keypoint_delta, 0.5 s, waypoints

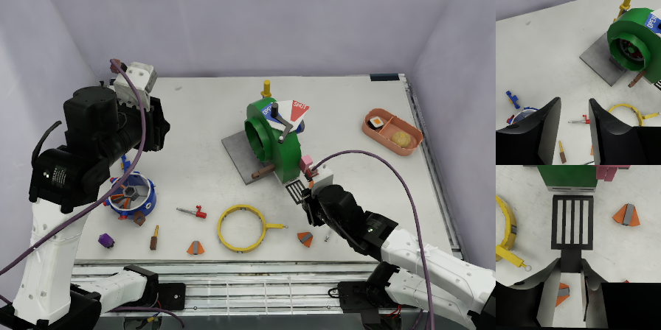R 144 859 383, -38 57 73, 89 0 46, 21. L -196 558 431, 29 43 86, 95 0 -32, 31. Camera 971, -2 86 51, 100 2 0

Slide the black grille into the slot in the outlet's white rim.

R498498501519500512481500492 L498497497505500498496500501
